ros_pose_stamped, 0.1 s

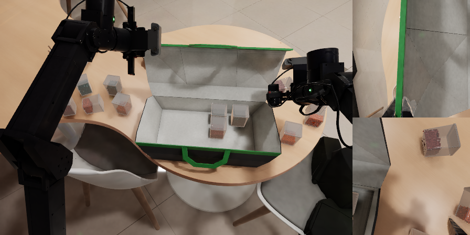R 457 -302 151, 58 1 -81, 3 -100 0, 85. L 563 103 267, 58 -55 -59, -68 6 -73, 5. Camera 0 -1 704, 57 4 -82, 2 -100 -4
right_pose: {position: {x: 0.4570, y: -0.3022, z: 0.1506}, orientation: {x: -0.952, y: -0.013, z: -0.305, w: 0.003}}
right_gripper: {position: 0.0853}
left_pose: {position: {x: 0.5632, y: 0.1029, z: 0.2667}, orientation: {x: -0.523, y: 0.724, z: -0.443, w: 0.083}}
left_gripper: {position: 0.0049}

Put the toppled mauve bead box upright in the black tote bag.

right_pose: {position: {x: 0.5009, y: -0.3414, z: 0.1266}, orientation: {x: -0.927, y: -0.061, z: -0.370, w: 0.019}}
right_gripper: {position: 0.0854}
left_pose: {position: {x: 0.5633, y: 0.1027, z: 0.2670}, orientation: {x: -0.523, y: 0.724, z: -0.443, w: 0.083}}
left_gripper: {position: 0.0000}
